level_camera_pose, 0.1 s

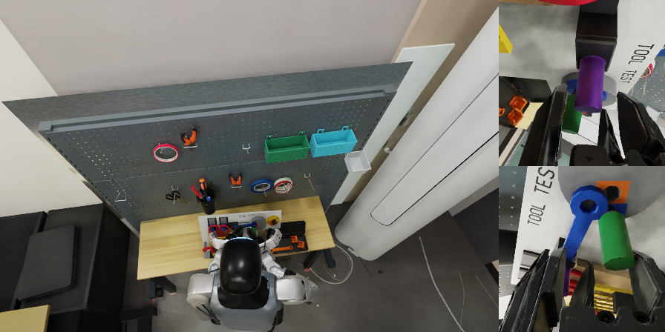R 10 1140 420, -39 44 80, 39 87 -29, 46. L -29 1132 430, 46 39 80, 11 -92 38, 40. Camera 1328, 0 82 57, 100 0 0
R503785355461544580539587471046 L493783357546539580511408538040

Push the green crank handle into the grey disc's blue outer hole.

R505786356465546582540586469047 L494783358546537581504408539040
